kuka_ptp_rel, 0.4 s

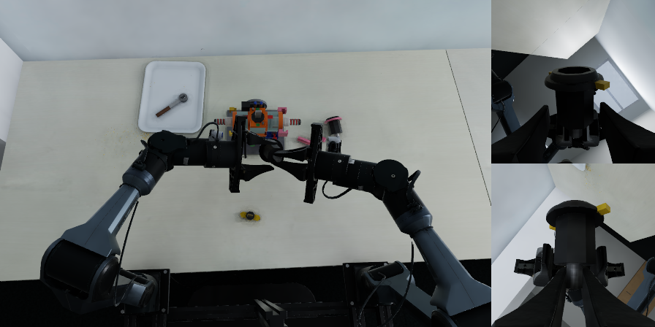R joints 20 67 -48 82 53 45, 244 -45 327, 31 90 -32, -79 5 -61, 14. L joints -25 87 -60 -85 60 -33, 260 -24 309, 7 -96 -28, 80 -11 59, 54. Camera -5 42 993, 34 -2 -94, -3 -100 1

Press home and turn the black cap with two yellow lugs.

R: GRIP(0.0)
L: PTP_REL {A1 -1.77, A2 1.06, A3 -0.65, A4 -0.86, A5 -1.64, A6 0.35}
